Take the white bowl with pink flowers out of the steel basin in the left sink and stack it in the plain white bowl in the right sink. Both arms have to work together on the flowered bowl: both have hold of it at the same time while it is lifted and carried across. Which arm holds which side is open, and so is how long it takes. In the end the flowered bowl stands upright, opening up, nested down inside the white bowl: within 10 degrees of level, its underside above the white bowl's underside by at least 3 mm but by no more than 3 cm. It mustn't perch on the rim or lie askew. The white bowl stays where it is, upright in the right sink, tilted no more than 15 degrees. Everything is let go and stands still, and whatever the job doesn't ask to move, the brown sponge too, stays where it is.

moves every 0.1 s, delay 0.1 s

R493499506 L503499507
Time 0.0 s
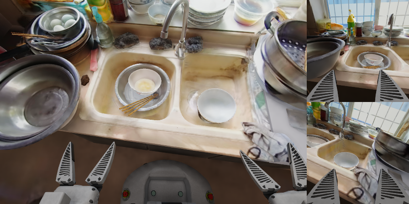C566 R585619267501538592595470512119e580565106 L454617271500537593600500500119e452563109

R487499512 L506499513
R477497523499501501486 L510496524499500500486
R470496530498501501486 L513495532498501500486
R464493539499502502479 L514493542498501499480
R460493545498503502486 L513493547498501499486
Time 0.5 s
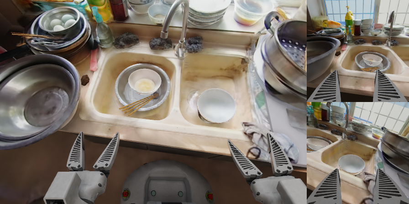C566 R573620276501542591596473512100e579579115 L459618280501541591600499499100e451578119

R459493549498503502477 L511493550498501499477
R460491550498504503485 L510493550498501499484
R459494549498504504476 L508496550497501499476
R459496549497505504484 L507498550496501499484
R458500548496505505477e437506565 L507499550495501498478
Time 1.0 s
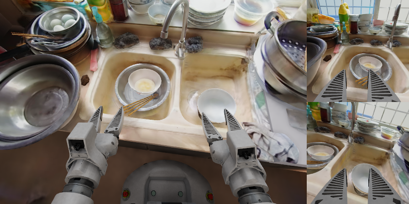C566 R551620298503548588597479508059e565605150 L465618303504547588600497498058e451606153

R456501548495505506486e436493557 L506501550495501498486
R452505546494505507481 L505505550498502497482
R471501528497503505489 L501503530495501499489
R472503527496503505495 L501504529493501499495e434481551
R465511537494505506494 L496512538489501499494e436476565
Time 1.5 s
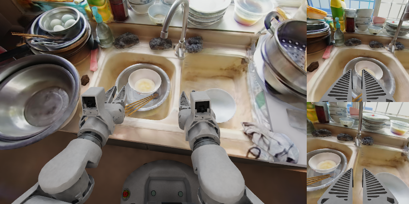C566 R533623318505555583599488502027e541603176 L470621322509552585600492495027e447611184

R454512545493505509494 L493518552487501498494e446471579
R457516546492506510500 L488523562485501497500e456466586
R463522549490508510500e505488576 L483526566485501497500e466461585
R469527547489509510500e504483571 L483523555488501498500e477464564
R477530543489510510500e504479564 L491522539491501497500
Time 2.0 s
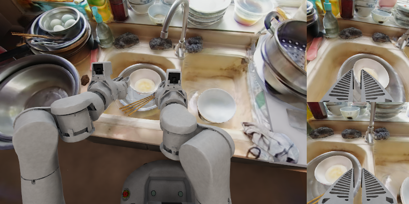C566 R515634336503567574600502494021e533595198 L471633343514568572599486493021e431600212

R489522532492508507500 L496519525493501497500
R495515521495505505500 L495516517494501498500e485476522
R498509511497503504500 L497511511496501499500e484479515
R499505506498502503500 L492506508
R500503503 L496502504
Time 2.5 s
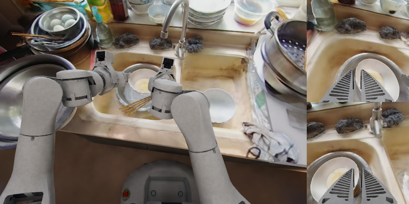C566 R510644348502575566598512484021e535589216 L470642353519575563598482492021e425589226

Le496495502
Le497496502
L498500501
hold
hold
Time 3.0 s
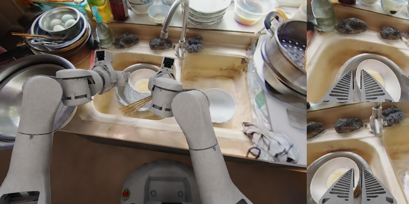C566 R510644348502576565598513483021e535589217 L469643354519575564598482492021e424587226

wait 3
R500505504 L502505504
R501510508 L503510508
R500518507 L502518506
R500524504501500499500 L502523503e494495500
R499520500 L502521499e493495498
R500516497 L498515498
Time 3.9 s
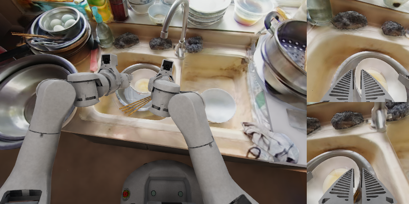C566 R510652351501575566598513483021e537589218 L472650356519575564598482492021e423586227

R499510498500500499494 L500509498500499500494
R499507498500500499494 L500507498500500500494
R499503499500500499490e506503502 L500504499500500500490
R499501499500499499492e506503503 L500503499500500500492
R503500501500500499494 L499502499500500500495
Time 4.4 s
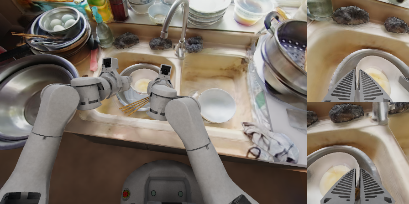C566 R509656350502576565598512482009e538591218 L471653355518575564598482493007e422586226

R500500500500500500495 L501501499499500500495e497497501
R500500500500500500495
R500500500500500500495
R499500500500500500504 L501501499500501500504
hold
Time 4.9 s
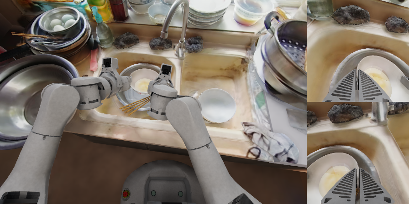C566 R509655350502575566598512482007e538591218 L471654355518575564598482493005e422585227

hold
hold
hold
R500495499 L501495499
R500490499 L501490499
R501479498 L502478498
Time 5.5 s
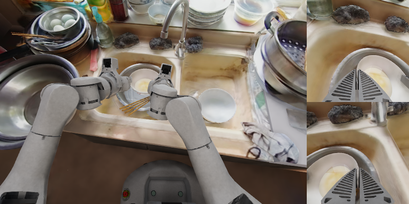C566 R510654350503575566598512482006e538591218 L471653355518575563598482493005e422585227

R503470497501499500500 L504469498501500500500
R510460494505499499500 L511459495505500499500
R515455491507500498500 L516455492508500499500e494504487
R525456486510500497500 L526457487511500497500e494509479
R531456483513499496500 L532457485514500496500
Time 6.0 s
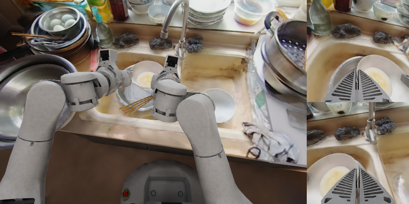C566 R515636348504570571598512483006e538593213 L477635352520570569598481492005e421587224

R540464479511499495500 L541465480512500496500
R546470477508500495500e512518470 L546472478509500496500
R550476476506500495500e509513472 L551478478506501495500
R551482475504500496500 L553483478504501495500
R553488475503500495500 L555489478504500495500e536526489
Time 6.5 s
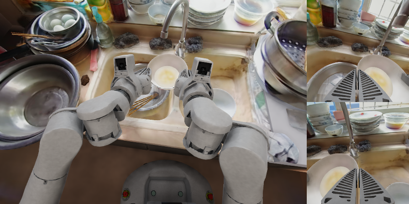C566 R536618337509557582599506484006e545603200 L498620342525556579596475488005e426596214

R554491475503500495500 L555492479505500495500e540527485
R554499474503499495500 L556499477504500494500
R554504475503499495500e534516469 L556504478503500494500
R553512475502499496500e538514463 L554511479502500495500
R551518475502500497500 L553516479502500496500e538516478
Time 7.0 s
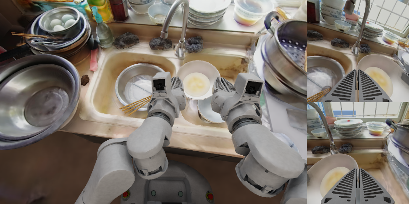C566 R564615325513551585599500484006e558610189 L526620330529549582594469485005e442606208

R543524479498500498500 L545521483499499497500e542514479
R537528481494500498500 L539525484495499498500
R526525487493499499500 L527521489494500499500
R517523490493499500500 L518519493493500500500e531503493
R510518493495499500500 L511513497495499500500e530503490
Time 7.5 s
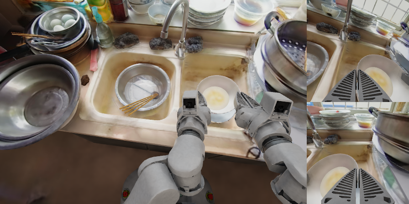C566 R583626317514555582599498484006e571613179 L545632321530553579593467487005e457611202

R506512496496500500500e511501504 L508508498497499499500
R502507498e510501503 L503503500
R500502500
L500498502e505500498
L500497502e505500498
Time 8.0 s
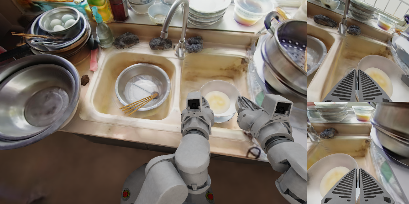C566 R586630315515559579599497484006e574613180 L548635320530557577593466489005e464611199

L500497501
L500498501
L500498501
L500498501
L500498501
L500498501
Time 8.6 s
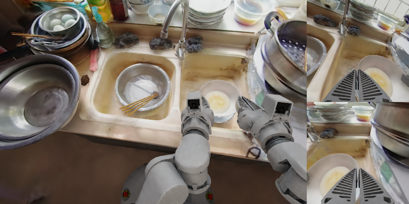C566 R586630315515559579599497484006e574613180 L548635320530557577593466489005e465611199

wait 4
R502506498 L503505499
R504511497499500501500 L505510498499500501500
R506519497497500502500 L506518496497501502500
R505523497496500503500e514500496 L506521496496501503500e515500497
R504520498498500502500e517500494 L504519497497500503500e515500495
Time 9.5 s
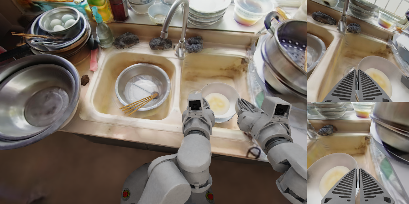C566 R587635314513561578599499485006e576613179 L549639320529558576594467489005e466611199

R504516499 L505517496
R502512499 L503514498
R501509499 L502511498
R500506499 L501508498
R499504500e511499500 L500506498
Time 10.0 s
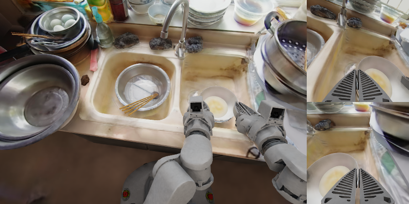C566 R588641314512562577599500485006e582613175 L550644319528560575594468490005e469611197

R499502500e510499501 L500505498
L501504498e504500497
L501503499e504500497
L501503498
L500503498
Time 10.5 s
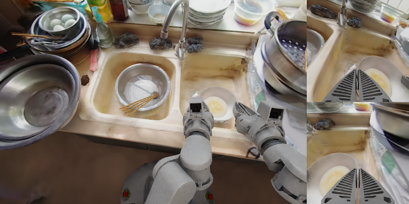C566 R588642314512562577599500485006e584612175 L550645319528560575594469490005e469611196

L500503499
L501502499
L501502499
hold
R500500500500500500514 L500501499499501500514
R500499500500500500511 L500501499499501500513
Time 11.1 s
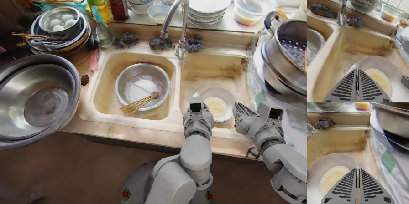C566 R588642314512563577599499485008e584612175 L550646319528560575594469490006e469611196

R501499501500500500507 L500500500500500500508
R502499501 L498499502
L498500501
L498501501
R502491499 L495492500
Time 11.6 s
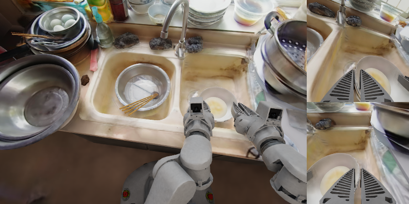C566 R587642314512562577599500485015e584612175 L551646319529560574594468489016e469612196

R501483498 L492484499
R498468491504500500508 L489470492504499500508
R497458485509500499508 L487461484508497499508
R497467480508500499526 L487469480508497499526e496504468
R499476480506501499523 L487479480506497500522e498502468
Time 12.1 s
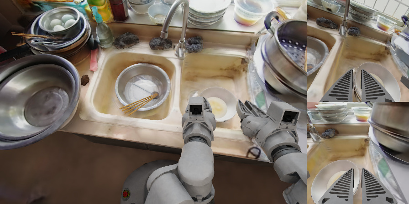C566 R586629310512557581599500485027e582612172 L546632316527554580594469489028e468612192

R500485485504501499534 L494488483503499500532
R501491489502501499524e507497488 L497493489501500499523
R500496494500500500513e505499496 L497497495500500500512
R499498499 L499500498e504500496
R502499500 Le504500497
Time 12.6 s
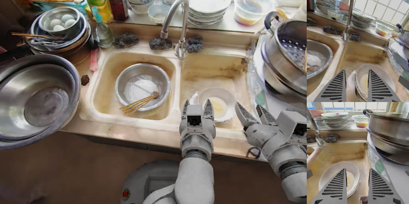C566 R586623304513553584599500485064e584611164 L543627310526551582594469489065e467613184

hold
hold
hold
hold
hold
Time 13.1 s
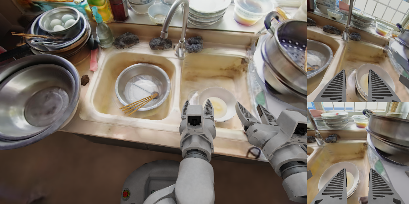C566 R586623304513553584599500485064e584611164 L543627310526551582594469490065e468613183

hold
hold
hold
hold
hold
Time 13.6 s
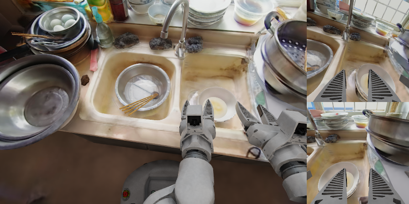C566 R586623304513553584599500485064e584611164 L543627310526551582594469490065e468613183

hold
hold
hold
hold
hold
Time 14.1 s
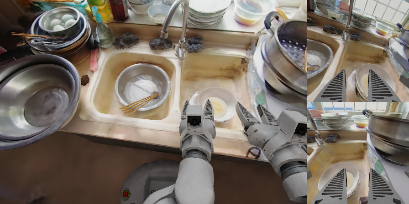C566 R586623304513553584599500485064e584611164 L543627310526551582594469490065e468613183

done
